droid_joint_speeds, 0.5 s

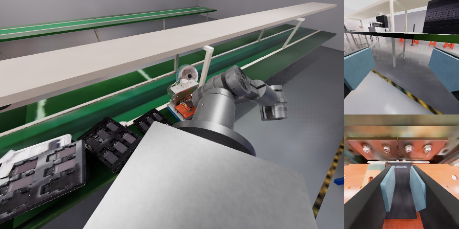R joints 38 -55 99 96 -29 -21 -92, 169 -749 138, 59 -39 -71, -55 -84 0, 21. L joints -80 -93 129 -14 -38 -88 11, 330 399 -23, 100 0 -2, 0 -100 1, 82. Torso joints 28. Base. Head -67 50. Camera 38 -57 784, 24 -60 -76, -92 -39 1

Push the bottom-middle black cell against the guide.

[0.01, 0.02, -0.04, 0.04, 0.01, -0.06, 0.00, 0.76, 0.00, 0.00, 0.00, 0.00, 0.00, 0.00, 0.00, 0.00, 0.000, 0.000, 0.000, -0.002, 0.00, 0.00]
